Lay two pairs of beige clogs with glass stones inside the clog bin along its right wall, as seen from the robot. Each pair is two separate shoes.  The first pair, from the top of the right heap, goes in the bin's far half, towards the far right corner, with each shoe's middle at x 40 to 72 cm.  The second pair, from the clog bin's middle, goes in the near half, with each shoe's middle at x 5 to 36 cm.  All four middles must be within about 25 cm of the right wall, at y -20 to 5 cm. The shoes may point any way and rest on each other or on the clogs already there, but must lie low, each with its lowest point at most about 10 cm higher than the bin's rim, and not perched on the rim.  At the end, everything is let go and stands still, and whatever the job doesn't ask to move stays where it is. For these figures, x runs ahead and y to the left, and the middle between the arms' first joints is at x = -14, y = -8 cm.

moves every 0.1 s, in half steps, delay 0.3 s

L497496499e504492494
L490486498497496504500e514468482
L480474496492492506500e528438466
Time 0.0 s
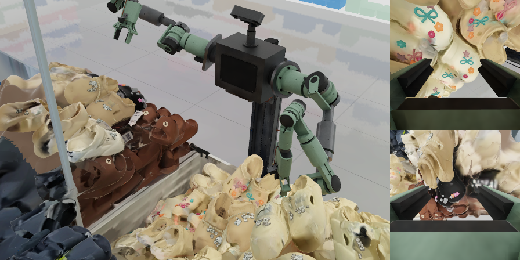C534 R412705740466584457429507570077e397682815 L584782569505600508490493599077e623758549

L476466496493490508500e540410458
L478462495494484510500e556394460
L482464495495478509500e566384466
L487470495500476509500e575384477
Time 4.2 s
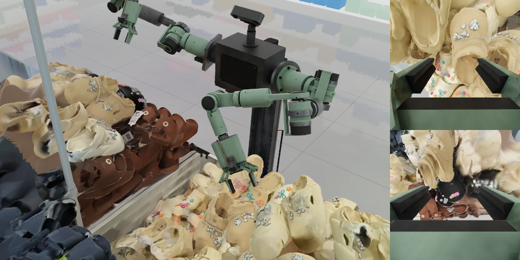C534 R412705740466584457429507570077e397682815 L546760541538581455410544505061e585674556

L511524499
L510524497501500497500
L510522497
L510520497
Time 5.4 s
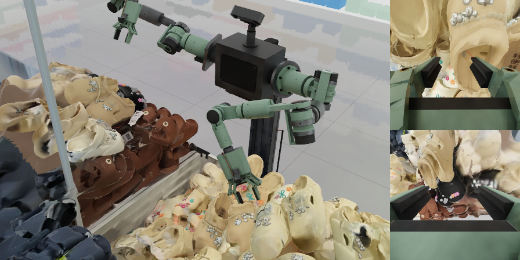C534 R412705740466584457429507570077e397682815 L551773540539580455411546505054e586681552

L505508497
L504506498
L504506498
L504506498
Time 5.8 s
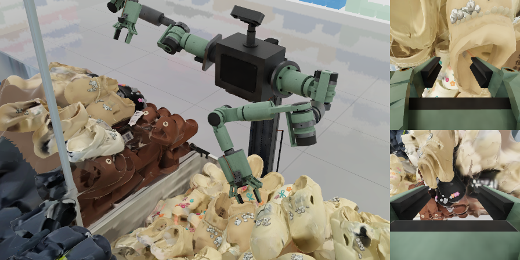C534 R412705740466584457429507570077e397682815 L552775539539580455411546505054e587682551

L502506499
L502506499
L504504498
L503504496
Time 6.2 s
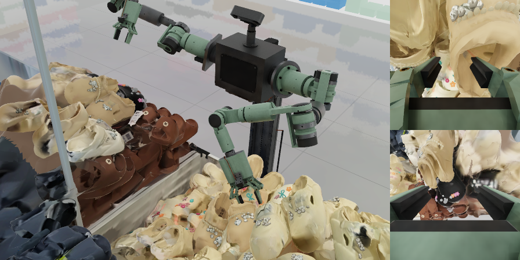C534 R412705740466584457429507570077e397682815 L553776539539580455411546505054e587682551

L501504497
L502504499
L502504499
L502504499
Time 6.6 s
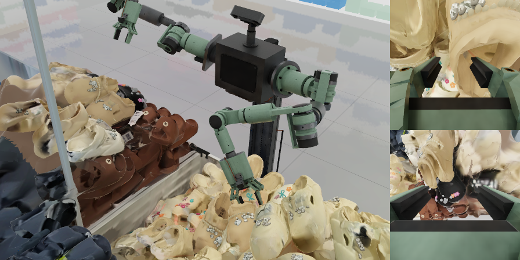C534 R412705740466584457429507570077e397682815 L553777539539580455411546505054e588683551

L502504499
L504504498
L504504498
L501504497
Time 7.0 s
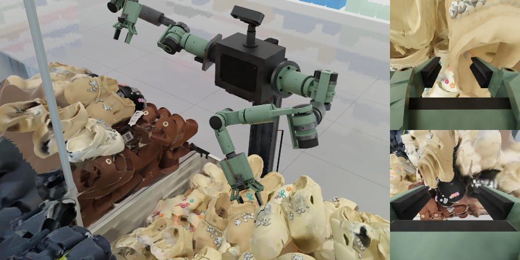C534 R412705740466584457429507570077e397682815 L554778539539580455411546505054e588683550

hold
hold
hold
hold
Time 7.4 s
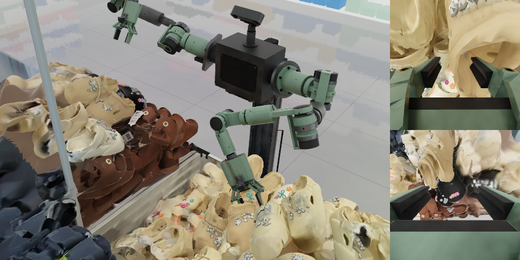C534 R412705740466584457429507570077e397682815 L554779538539580455411546505054e588684550

L500500500500500500460
L501500502500500500460
L500500500500500500460
L500500500502502499475
L500500500500500500475
